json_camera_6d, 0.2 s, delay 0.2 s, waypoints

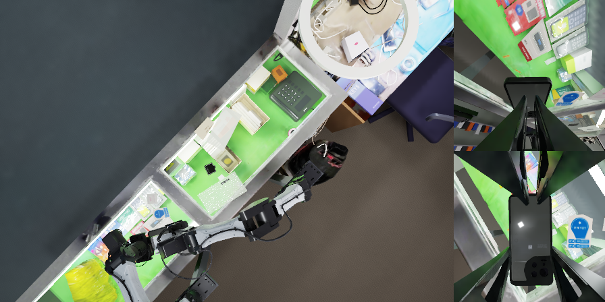R -213 335 1273, -43 18 89, -28 -96 5, 64. L -296 355 1268, 26 -4 97, -28 -96 4, 14. Camera 1321, 0 -4 -100
{"right": {"position": [-0.213, 0.335, 1.273], "rotation": [-0.859, 0.223, -0.460, -0.279, -0.959, 0.055], "gripper": 0.064}, "left": {"position": [-0.296, 0.355, 1.268], "rotation": [-0.925, 0.283, 0.255, -0.283, -0.958, 0.039], "gripper": 0.014}}

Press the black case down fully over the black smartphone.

{"right": {"position": [-0.195, 0.327, 1.219], "rotation": [-0.859, 0.219, -0.464, -0.274, -0.960, 0.054], "gripper": 0.080}, "left": {"position": [-0.317, 0.363, 1.215], "rotation": [-0.927, 0.282, 0.246, -0.282, -0.959, 0.036], "gripper": 0.080}}
